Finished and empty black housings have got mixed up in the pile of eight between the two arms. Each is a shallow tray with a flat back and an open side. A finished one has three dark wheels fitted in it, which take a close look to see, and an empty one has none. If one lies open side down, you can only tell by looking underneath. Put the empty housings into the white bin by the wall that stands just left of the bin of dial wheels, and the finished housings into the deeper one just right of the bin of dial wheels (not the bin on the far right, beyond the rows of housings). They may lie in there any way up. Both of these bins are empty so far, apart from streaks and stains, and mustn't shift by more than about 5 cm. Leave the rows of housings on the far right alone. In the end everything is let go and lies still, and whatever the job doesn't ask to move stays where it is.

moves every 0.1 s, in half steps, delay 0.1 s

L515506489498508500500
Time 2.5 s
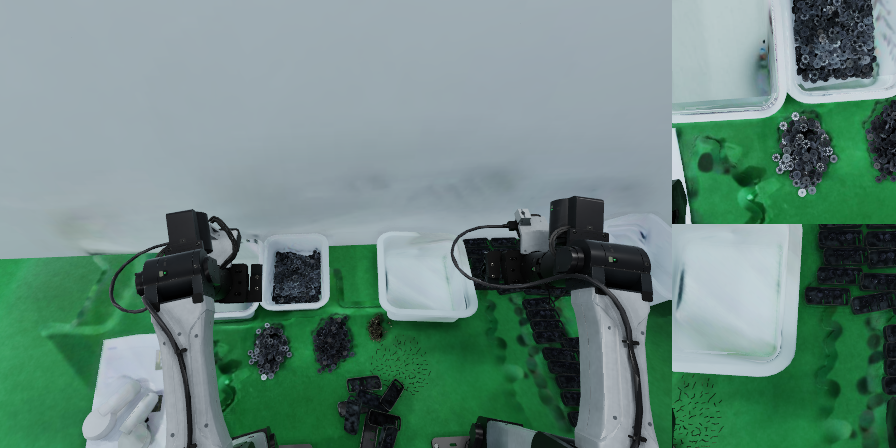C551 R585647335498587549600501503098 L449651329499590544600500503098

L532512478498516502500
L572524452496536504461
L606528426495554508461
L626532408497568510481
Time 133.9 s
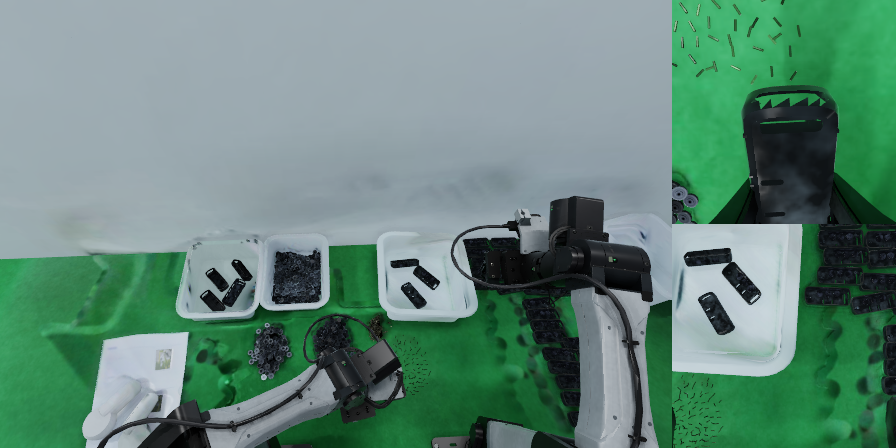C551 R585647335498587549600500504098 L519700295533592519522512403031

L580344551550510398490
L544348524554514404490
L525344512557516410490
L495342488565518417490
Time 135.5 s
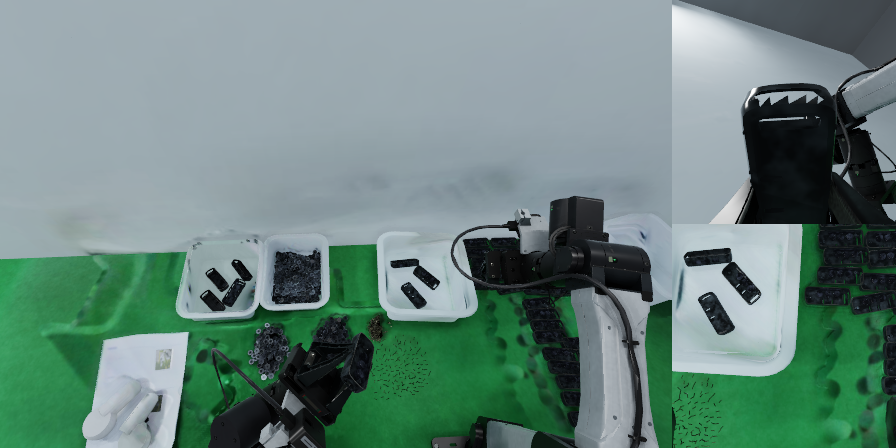C551 R585647335498587549600500504098 L509614283571431517566556450031

L504506502
L504506502
L504506502
L504506502
L504506502
L504506502
L504506502
L504506502
L504506502
L504506502
L512510521493498507490
L521512540487496513490
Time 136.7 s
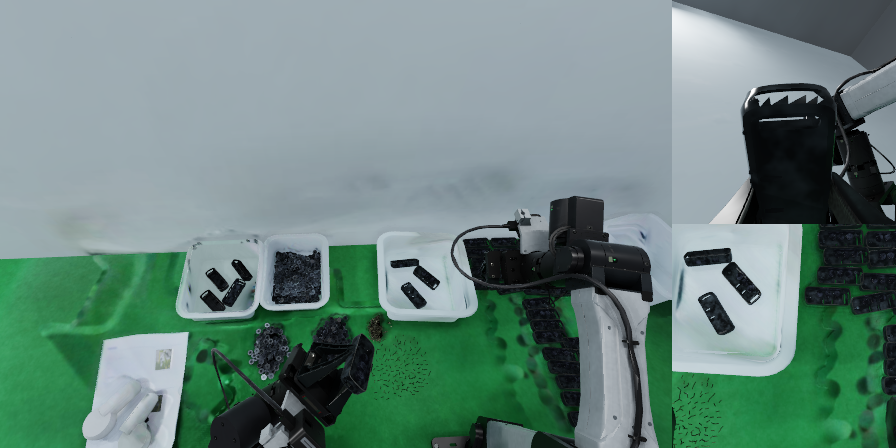C551 R585647335498587549600500504098 L510615283571432517566556450031

L541520586472492528490
L555516617461488535490
L560508631459486539490
L562506631461486541490
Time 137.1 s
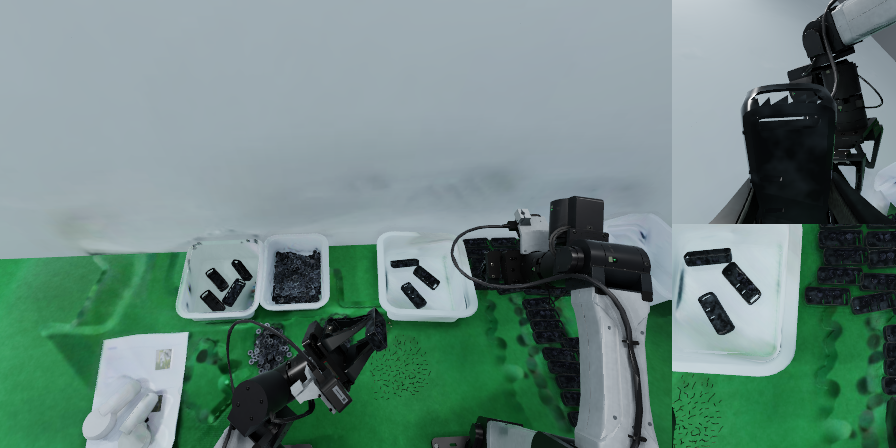C551 R585647335498587549600500504098 L520625303582457538557556439031

L564510630464484543490
L566512628470482546490
L568520630474480552490
L568518632478478554490
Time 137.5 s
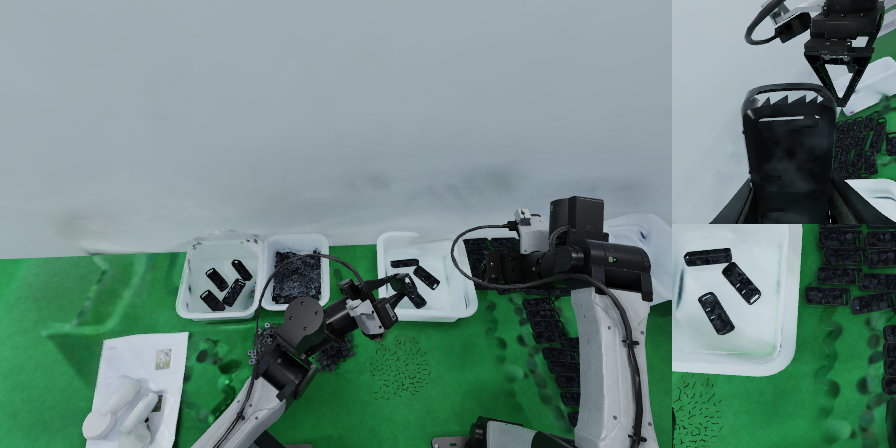C551 R585647335498587549600500504098 L533638327586502551544549424031

L564534626479480559490
L565552616479482561490
L558578601477486566490
L553592593476488570490
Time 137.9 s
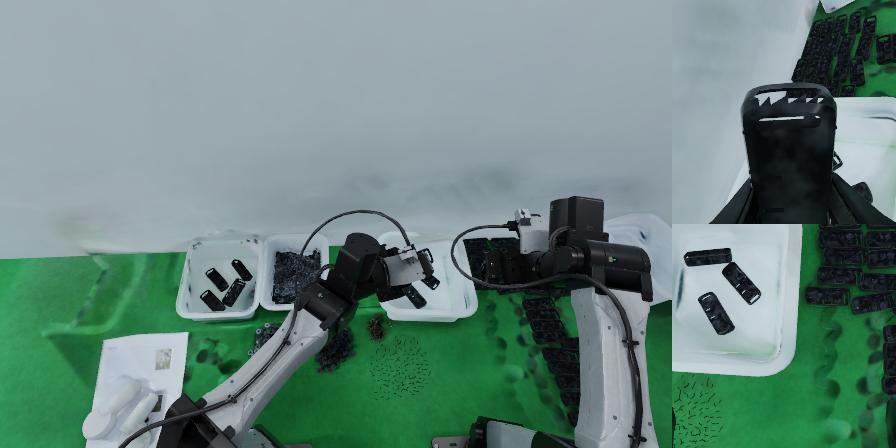C551 R585647335498587549600500504098 L543656346572548551532543415031

L536604579474494574490
L524614570474498576490
L519622562479502566490
L520630556481504557490
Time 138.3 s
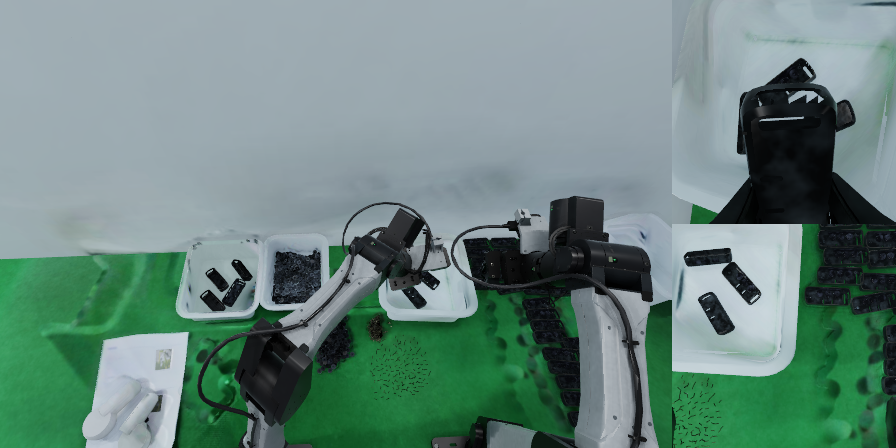C551 R585647335498587549600500504098 L546681355540585534517529406031

L523632544487504541490
L525628538490504527490
L524604528495504516490
L524582524497506508490
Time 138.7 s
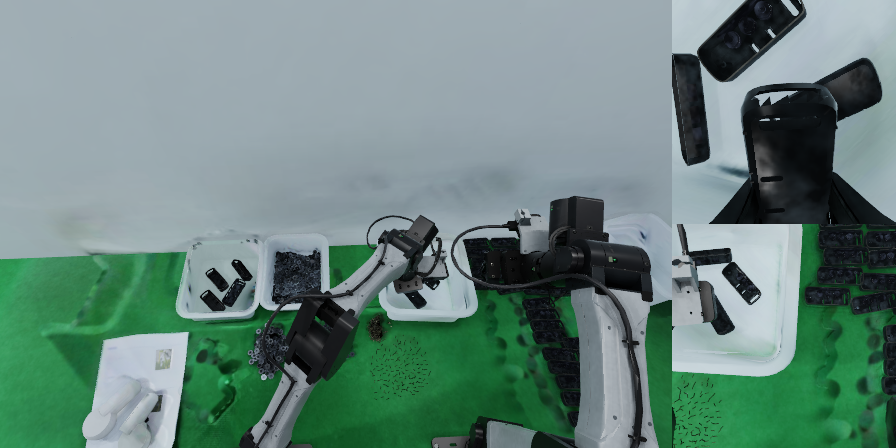C551 R585647335498587549600500504098 L548707360520595522511520403031

L524548522504506502490
L523528518506506498490
L519506514506504496490
L515502507504504498490
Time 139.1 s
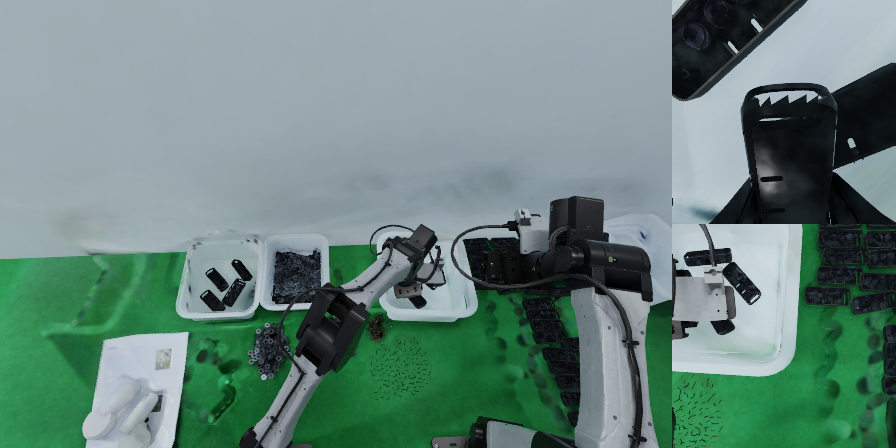C551 R585647335498587549600500504098 L549714362520596522510520403031

L510504503
L510504503
L510504503
L510504503
L510504503
L510504503
L510504503
L510504503
L508504501
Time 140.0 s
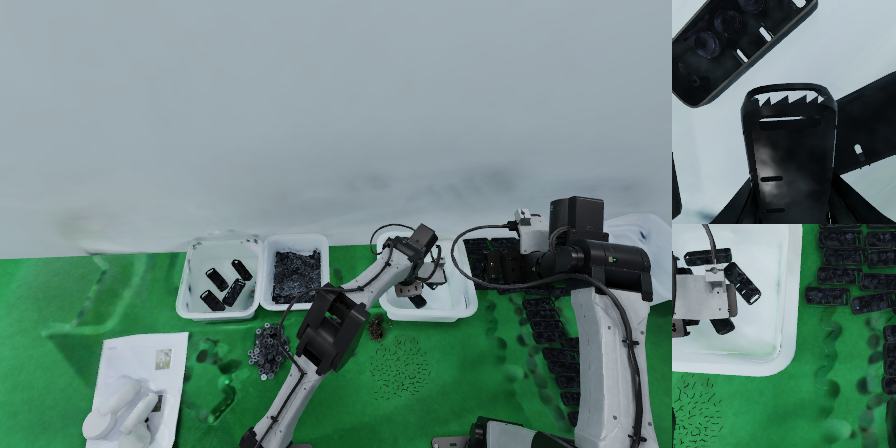C551 R585647335498587549600500504098 L550714363521595522510521403031

L506504500
L504504500
L504504498
L504504498
L504504498
L504504498
L504504498
L504504498
L504504498
L504504498
L504504498500500500520
L504504498500500500520
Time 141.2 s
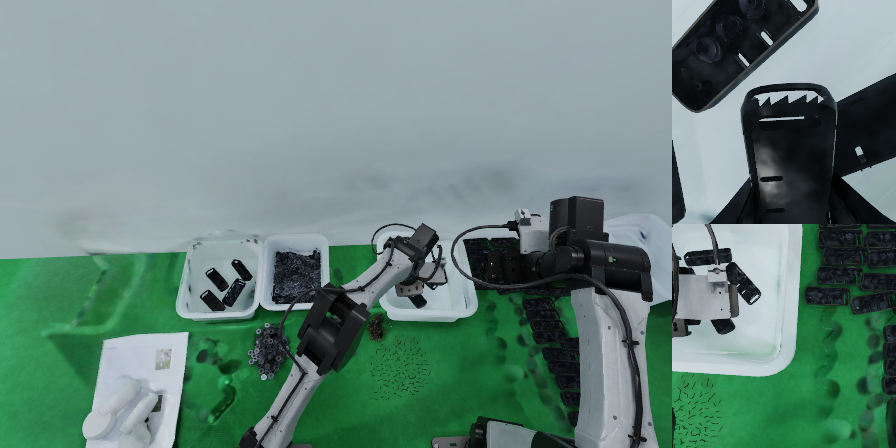C551 R585647335498587549600500504098 L550714363520595523509522403032

L504504498500500500517
hold
hold
hold
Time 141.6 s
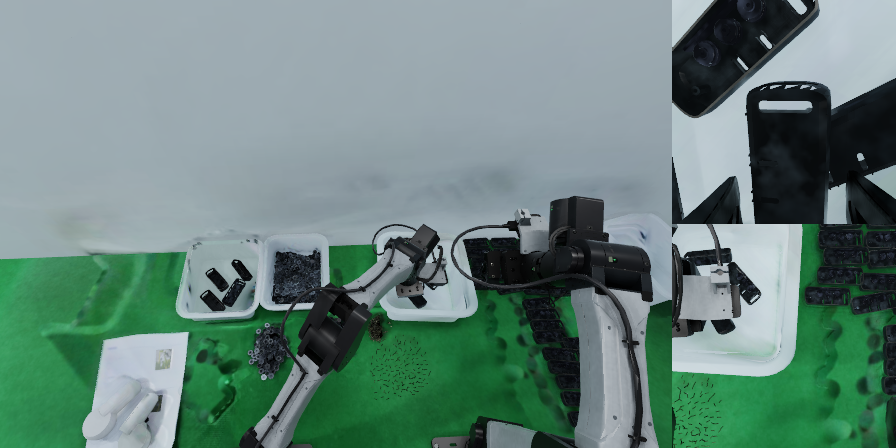C551 R585647335498587549600500504098 L551715363520595523509522403049

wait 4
L496482496502500498500
L495464492504500496500
L487414485509500491500
L480366476515500487500
L469322463520500482500
L458298454522500480500
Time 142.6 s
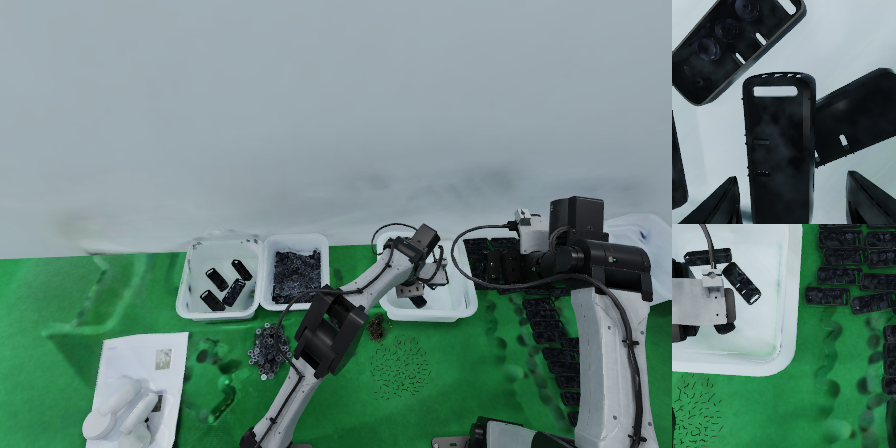C551 R585647335498587549600500504098 L549705360523594526509525404049

L446330446515500485500
L441378439509500491500
L448430448
L457458458
